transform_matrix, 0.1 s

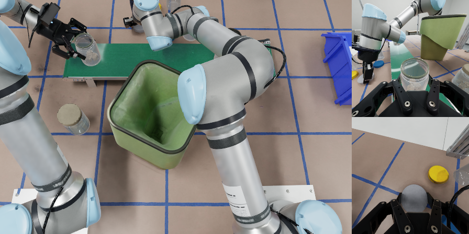R 799 108 18, 44 16 -88, 33 -94 0, 72. L 584 269 129, -31 -84 -45, -94 34 0, 72. Camera 0 -5 926, 38 -3 -93, -2 -100 3
right matrix: 0.832 0.334 0.443 0.799 0.294 -0.943 0.159 0.108 0.471 -0.002 -0.882 0.018; gripper: 0.072
left matrix: -0.152 -0.939 -0.309 0.584 -0.423 0.345 -0.838 0.269 0.893 0.003 -0.449 0.129; gripper: 0.072

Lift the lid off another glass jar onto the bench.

right matrix: 0.832 0.333 0.444 0.799 0.293 -0.943 0.159 0.108 0.472 -0.002 -0.882 0.018; gripper: 0.037
left matrix: -0.153 -0.938 -0.310 0.584 -0.423 0.346 -0.837 0.269 0.893 0.003 -0.450 0.129; gripper: 0.031
